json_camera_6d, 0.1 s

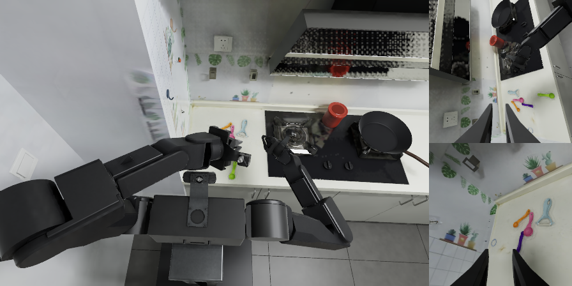R 232 -21 1158, -46 -56 69, 71 23 66, 24. L 65 4 707, 69 -10 72, -14 95 27, 13. Camera 1271, 1 -51 -86
{"right": {"position": [0.232, -0.021, 1.158], "rotation": [0.530, -0.797, -0.291, 0.714, 0.234, 0.660], "gripper": 0.024}, "left": {"position": [0.065, 0.004, 0.707], "rotation": [0.714, 0.282, -0.640, -0.137, 0.954, 0.267], "gripper": 0.013}}

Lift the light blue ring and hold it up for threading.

{"right": {"position": [0.227, -0.021, 1.181], "rotation": [0.513, -0.813, -0.276, 0.733, 0.248, 0.633], "gripper": 0.025}, "left": {"position": [0.065, 0.004, 0.707], "rotation": [0.715, 0.282, -0.640, -0.137, 0.954, 0.267], "gripper": 0.014}}
